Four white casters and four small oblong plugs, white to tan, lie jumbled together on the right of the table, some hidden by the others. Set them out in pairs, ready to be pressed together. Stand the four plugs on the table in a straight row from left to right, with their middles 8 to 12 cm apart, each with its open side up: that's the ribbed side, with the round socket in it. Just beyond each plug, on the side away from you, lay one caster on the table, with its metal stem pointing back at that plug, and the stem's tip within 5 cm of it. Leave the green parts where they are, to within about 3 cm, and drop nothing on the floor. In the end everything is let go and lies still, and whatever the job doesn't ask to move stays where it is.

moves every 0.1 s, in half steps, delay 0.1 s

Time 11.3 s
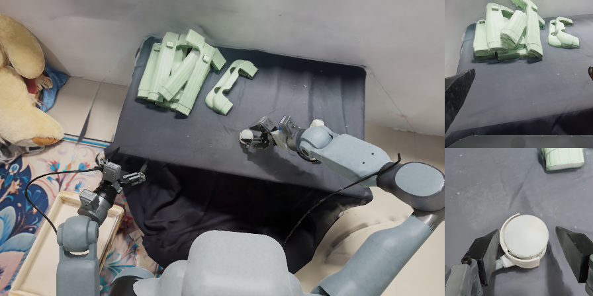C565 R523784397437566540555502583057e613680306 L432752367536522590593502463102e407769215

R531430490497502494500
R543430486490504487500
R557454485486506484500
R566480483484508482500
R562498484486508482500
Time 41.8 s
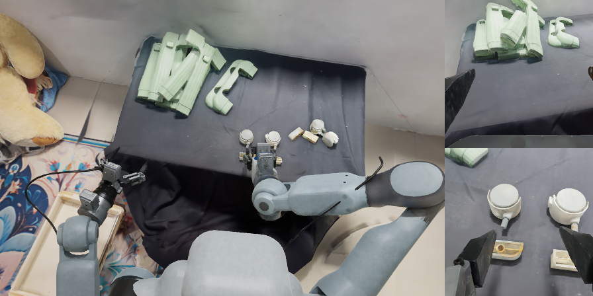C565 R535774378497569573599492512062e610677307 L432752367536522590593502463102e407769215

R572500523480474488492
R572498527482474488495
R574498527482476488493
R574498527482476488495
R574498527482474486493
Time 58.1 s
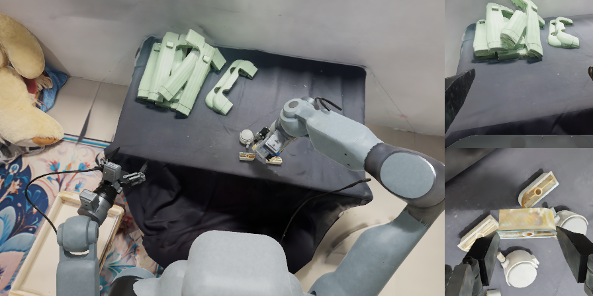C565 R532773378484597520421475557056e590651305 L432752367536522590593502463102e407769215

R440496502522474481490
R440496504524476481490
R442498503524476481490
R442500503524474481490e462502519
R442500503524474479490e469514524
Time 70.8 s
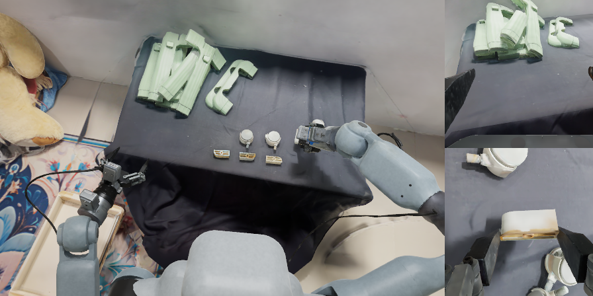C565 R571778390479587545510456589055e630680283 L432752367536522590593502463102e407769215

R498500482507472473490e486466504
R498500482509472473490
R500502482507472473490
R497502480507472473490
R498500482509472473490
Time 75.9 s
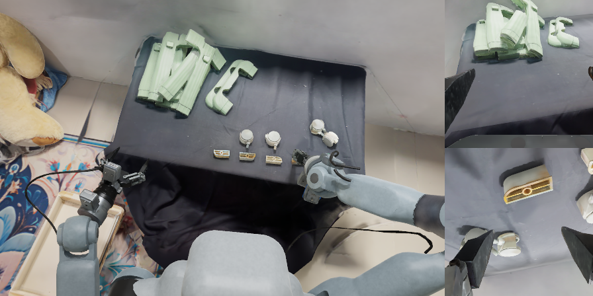C565 R573775375507580559406486531068e617656283 L432752367536522590593502463102e407769215

R520496530489528522500
R520498528489528522500
R520498530489528522500
R520500528487528522500
R522498527486528520500
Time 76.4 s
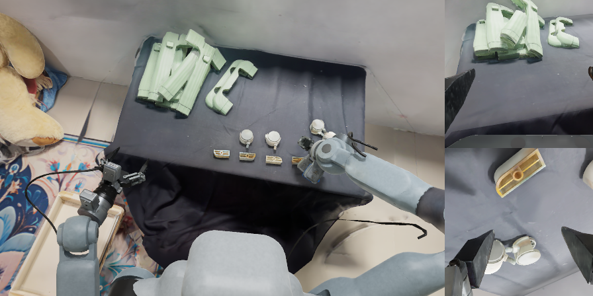C565 R577775381503588547421473555068e620660284 L432752367536522590593502463102e407769215

R522498527486528520500
R522498527489528522500
R522498527489528522500
R522500527486528520500
R522500527486528520500
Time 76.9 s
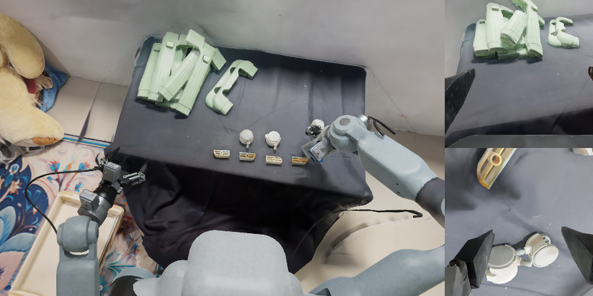C565 R581775386496593536443468576068e620665288 L432752367536522590593502463102e407769215

R522500527486528520500
R524500527487528522500
R522500527487528522500
R524500527486528520500
R522500527486528520500
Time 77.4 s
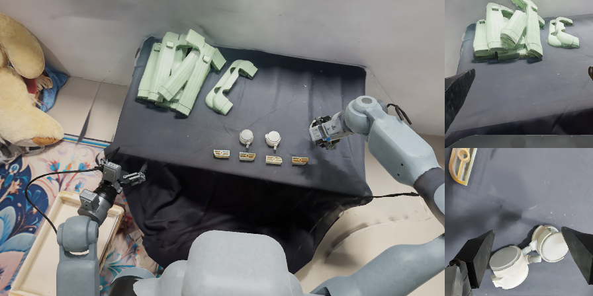C565 R584776392484595526470471591068e620670293 L432752367536522590593502463102e407769215

R522500527488528520500
R523500525488528520500
R521500524487528522500
R521502525487528522500
R524502527486530520500
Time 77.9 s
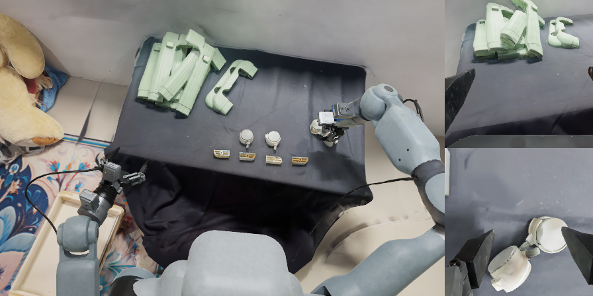C565 R588775398471594519498479598068e619676298 L432752367536522590593502463102e407769215

R523502525484530520500
R521500524486526520500
R521502522490522515500
R518502518491518511500
R511500509495510507500
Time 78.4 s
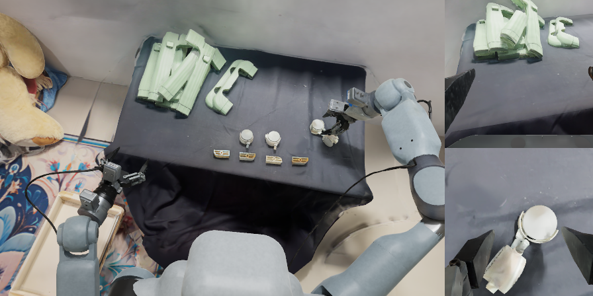C565 R591776403460590516521492597068e617684303 L432752367536522590593502463102e407769215

R509500509497510506500
R507500509493514511500
R511502511491516511500
R511502511493514509500
R509500507497506504500
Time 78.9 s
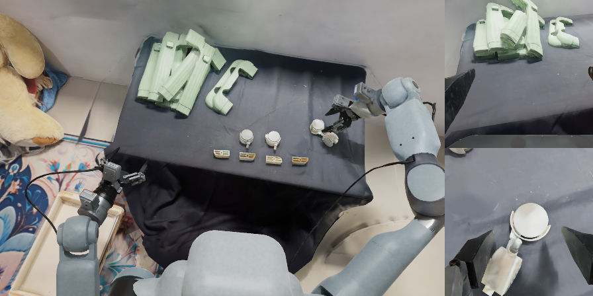C565 R593776405454587517532499595068e616687306 L432752367536522590593502463102e407769215

R504502501
hold
hold
hold
R486524504498498502500
R475546507
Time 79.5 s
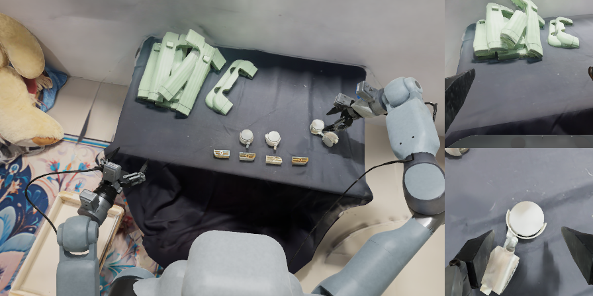C565 R593777406453587517532499595068e615690308 L432752367536522590593502463102e407769215

R472556506496498501500
R477546507
R485528508
R492516503
R498506502500500500467
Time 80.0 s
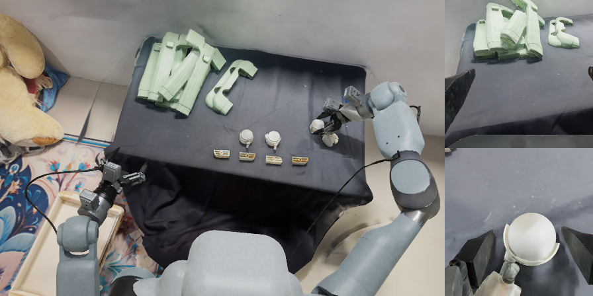C565 R588787407453587514531501595068e612694311 L432752367536522590593502463102e407769215

R500502502500500500467
R500500500500500500475
R500500500500500500487
R500500500500500500487
R500500500500500500487
R489484505
R479470513
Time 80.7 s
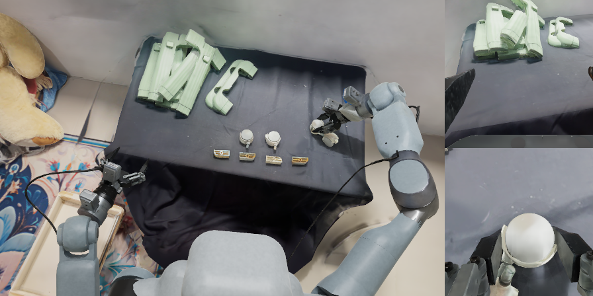C565 R587787408453587514532502595048e611694312 L432752367536522590593502463102e407769215

R481436512
R493414507
R501438504
R500478500
R499504496
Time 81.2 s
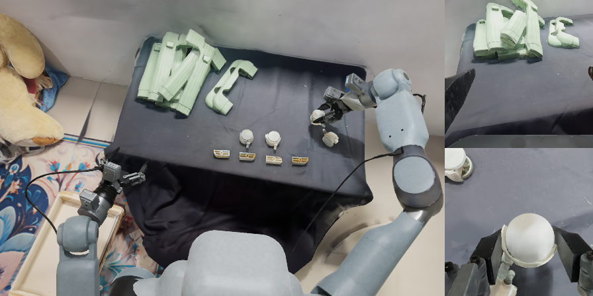C565 R585774410453587515531501595048e611688311 L432752367536522590593502463102e407769215

hold
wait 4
R471494496500508500490
R443490493500516502490
R420484488502516502490
R416486487500516502490
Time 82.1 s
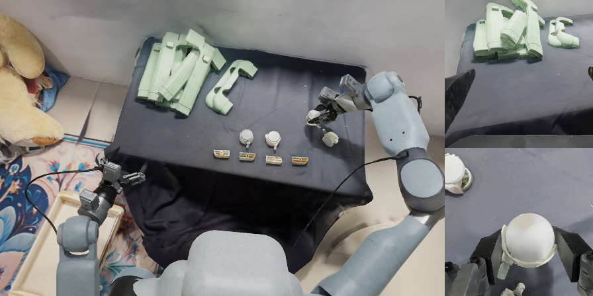C565 R578773409455587520542500591048e614685307 L432752367536522590593502463102e407769215

R413484485500516502490
R416486487500518502490
R417488484500518502490
R417490484500516502490
R418492486502516502490e490472497
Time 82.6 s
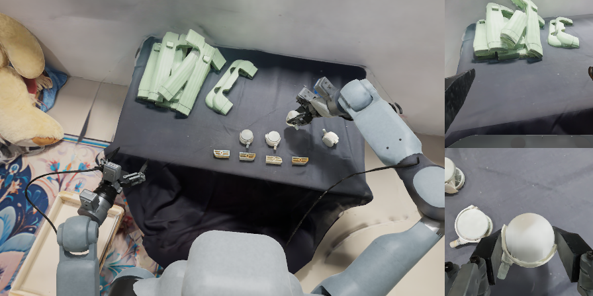C565 R559771407459587528557501582048e616680303 L432752367536522590593502463102e407769215

R418494486502518502490e482466504
R423500484500518498490
R423502484500516498490
R420500486500516500490
R417504484500518500490e462470521
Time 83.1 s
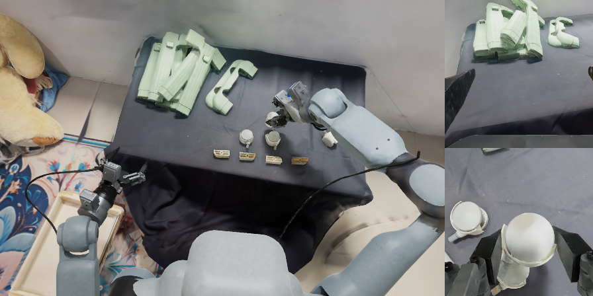C565 R540770406465586536572500570048e612676305 L432752367536522590593502463102e407769215

R420506486500518500490e451460524
R428506487502516498490
R430510489502518500490
R424510488500518500490e441472528
R422514486500518500490e429466531
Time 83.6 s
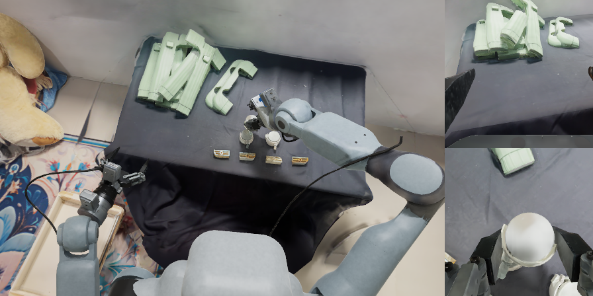C565 R521772403471586541583502555048e601671312 L432752367536522590593502463102e407769215

R430514491502518498490
R436518490500516500490
R440526491500512500490
R455530494502512500490
R465530494500510500490
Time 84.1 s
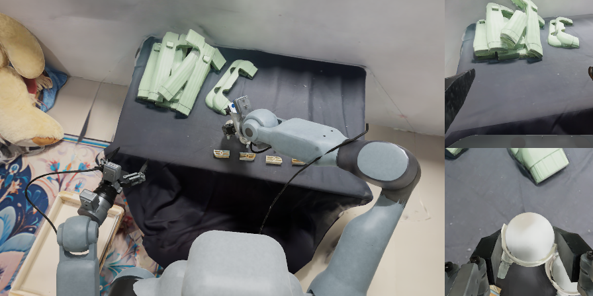C565 R506778401478586546590500543048e588670319 L432752367536522590593502463102e407769215

R479516495
R490516499
R499518504
R500524500e509528509
R500518502e511528507
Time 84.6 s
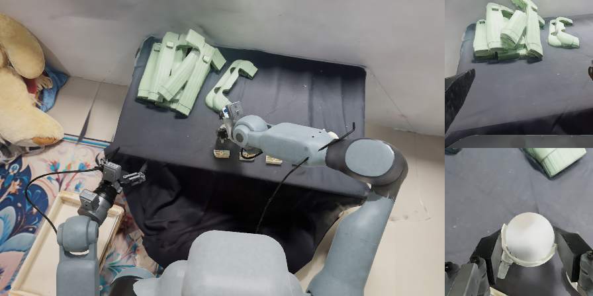C565 R504783401479586546591500542048e585673322 L432752367536522590593502463102e407769215

R500516500
R498510502
R500510502
R500512502
R500512502e508520503
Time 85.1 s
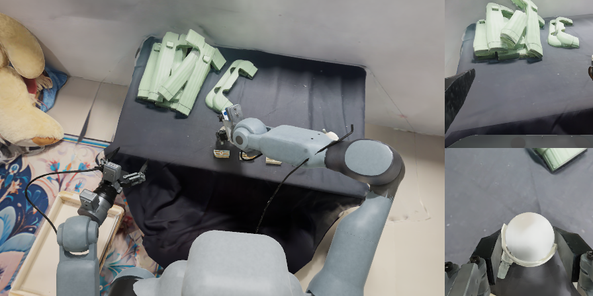C565 R503786401479586546591500541048e586677323 L432752367536522590593502463102e407769215

R500506502500500500514e510518503
R500500500500502502512
R502500500500502500509
hold
hold
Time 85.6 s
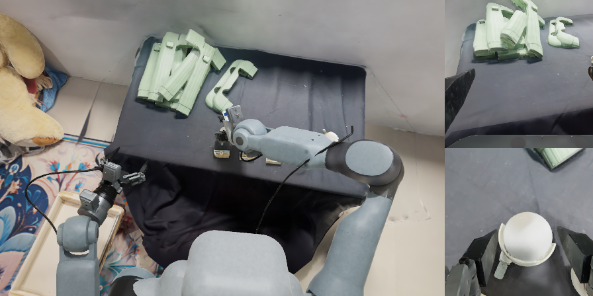C565 R504787401479586546591500541059e587678323 L432752367536522590593502463102e407769215

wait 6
R501476494
R505452489
R524430495504506499500
R542428497507514495500
R558456495509522493500
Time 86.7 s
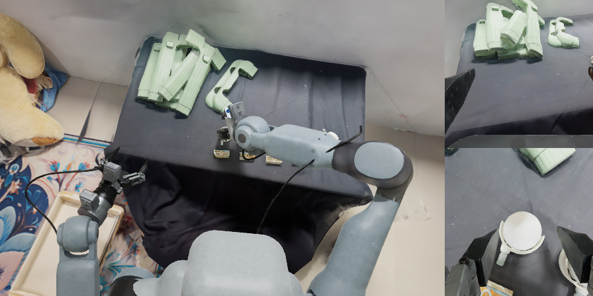C565 R509777399483586549593498535059e590674320 L432752367536522590593502463102e407769215

R564484494509524493500
R559504490505520493500e525510491
R561504492505522491505e525514493
R565502492507526493505
R557502491505522493500
